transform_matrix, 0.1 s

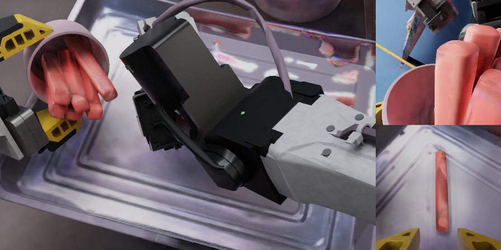R 321 63 322, 62 33 -72, 38 -92 -9, 30. L 323 178 382, 53 -85 -1, -44 -26 -86, 84. Camera -2 0 845, 48 7 -87, 3 -100 -6
right matrix: 0.691 0.380 0.615 0.321 0.214 -0.920 0.327 0.063 0.691 -0.095 -0.717 0.322; gripper: 0.030
left matrix: -0.729 -0.438 0.526 0.323 -0.455 -0.263 -0.851 0.178 0.510 -0.860 -0.008 0.382; gripper: 0.084

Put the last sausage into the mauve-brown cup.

right matrix: 0.676 0.389 0.626 0.318 0.250 -0.920 0.301 0.063 0.693 -0.047 -0.719 0.301
left matrix: -0.718 -0.443 0.537 0.320 -0.461 -0.276 -0.843 0.179 0.522 -0.853 -0.007 0.382; gripper: 0.073
